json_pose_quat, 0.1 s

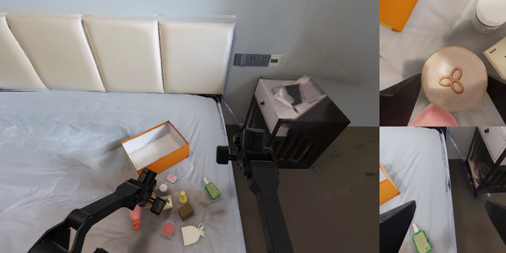R 355 -243 280, 76 -4 -65, -4 -100 2, 86. L 268 139 28, 33 1 -95, -39 -91 -14, 69. Camera -62 -58 841, 70 1 -71, 2 -100 0
{"right": {"position": [0.355, -0.243, 0.280], "rotation": [0.017, 0.909, -0.017, 0.416], "gripper": 0.086}, "left": {"position": [0.268, 0.139, 0.028], "rotation": [0.040, -0.964, 0.209, -0.160], "gripper": 0.069}}

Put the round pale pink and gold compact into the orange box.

{"left": {"position": [0.274, 0.132, 0.078], "rotation": [0.039, -0.963, 0.216, -0.159], "gripper": 0.042}}
